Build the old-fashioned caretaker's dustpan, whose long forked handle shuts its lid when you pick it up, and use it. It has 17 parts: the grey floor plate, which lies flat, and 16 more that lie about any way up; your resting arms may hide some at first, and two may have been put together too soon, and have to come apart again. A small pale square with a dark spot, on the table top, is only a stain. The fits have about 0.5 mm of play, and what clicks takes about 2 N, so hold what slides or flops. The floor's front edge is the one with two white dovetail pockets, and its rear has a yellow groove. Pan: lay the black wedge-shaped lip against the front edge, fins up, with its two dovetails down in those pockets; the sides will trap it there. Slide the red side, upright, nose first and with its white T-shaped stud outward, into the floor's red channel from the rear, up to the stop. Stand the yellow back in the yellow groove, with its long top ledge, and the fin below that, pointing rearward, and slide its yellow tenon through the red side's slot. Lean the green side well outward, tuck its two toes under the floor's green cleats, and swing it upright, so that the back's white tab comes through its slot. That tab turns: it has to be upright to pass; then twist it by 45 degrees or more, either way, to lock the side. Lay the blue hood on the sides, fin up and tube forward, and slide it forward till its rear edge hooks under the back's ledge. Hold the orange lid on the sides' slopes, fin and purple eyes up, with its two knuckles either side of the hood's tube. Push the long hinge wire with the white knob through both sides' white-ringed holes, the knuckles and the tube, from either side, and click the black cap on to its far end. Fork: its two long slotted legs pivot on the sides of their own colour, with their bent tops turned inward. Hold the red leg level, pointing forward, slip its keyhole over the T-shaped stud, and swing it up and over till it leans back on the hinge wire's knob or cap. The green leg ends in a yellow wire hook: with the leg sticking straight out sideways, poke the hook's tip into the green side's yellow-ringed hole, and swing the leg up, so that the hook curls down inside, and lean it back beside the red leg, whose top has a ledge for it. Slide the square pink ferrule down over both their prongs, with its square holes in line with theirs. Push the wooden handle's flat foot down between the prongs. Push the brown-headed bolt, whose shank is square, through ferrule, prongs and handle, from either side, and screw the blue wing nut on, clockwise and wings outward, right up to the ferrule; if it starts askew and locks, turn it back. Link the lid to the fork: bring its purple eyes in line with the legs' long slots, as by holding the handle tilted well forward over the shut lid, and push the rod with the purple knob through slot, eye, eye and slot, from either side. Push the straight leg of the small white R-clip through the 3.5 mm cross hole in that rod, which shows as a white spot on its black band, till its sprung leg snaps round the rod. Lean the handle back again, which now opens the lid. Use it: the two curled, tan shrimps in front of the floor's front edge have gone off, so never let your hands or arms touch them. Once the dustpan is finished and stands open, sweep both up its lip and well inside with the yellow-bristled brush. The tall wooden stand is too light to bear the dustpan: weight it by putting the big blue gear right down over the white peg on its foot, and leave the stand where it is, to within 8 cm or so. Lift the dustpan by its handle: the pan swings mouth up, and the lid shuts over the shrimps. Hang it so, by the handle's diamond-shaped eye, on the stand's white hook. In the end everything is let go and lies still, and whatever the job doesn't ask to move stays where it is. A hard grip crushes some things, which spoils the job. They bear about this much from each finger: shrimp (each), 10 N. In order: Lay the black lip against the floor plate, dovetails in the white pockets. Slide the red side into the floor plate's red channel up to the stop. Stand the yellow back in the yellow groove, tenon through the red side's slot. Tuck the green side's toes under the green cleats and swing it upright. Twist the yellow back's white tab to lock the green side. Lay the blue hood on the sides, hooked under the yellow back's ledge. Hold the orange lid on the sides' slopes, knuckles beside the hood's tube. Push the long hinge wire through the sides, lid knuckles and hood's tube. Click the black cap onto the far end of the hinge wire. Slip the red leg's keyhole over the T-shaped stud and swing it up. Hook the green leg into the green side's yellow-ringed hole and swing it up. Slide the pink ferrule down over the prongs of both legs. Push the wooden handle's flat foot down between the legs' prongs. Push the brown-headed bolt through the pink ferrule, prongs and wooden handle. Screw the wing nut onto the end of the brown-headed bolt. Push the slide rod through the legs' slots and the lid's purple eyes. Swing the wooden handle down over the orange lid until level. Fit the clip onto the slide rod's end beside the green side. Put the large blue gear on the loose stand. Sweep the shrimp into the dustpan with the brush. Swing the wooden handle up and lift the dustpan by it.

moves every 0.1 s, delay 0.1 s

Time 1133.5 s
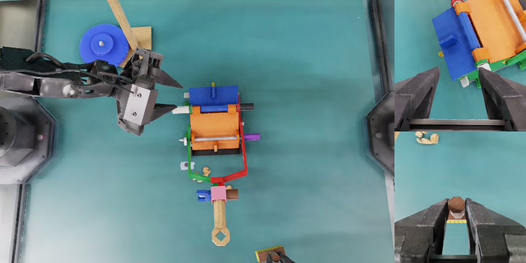C577 R530663229486571569598499522014 L484655306574567505469541414035

L507505490
L506504491501501498500
L505505492
L506503492501501498500
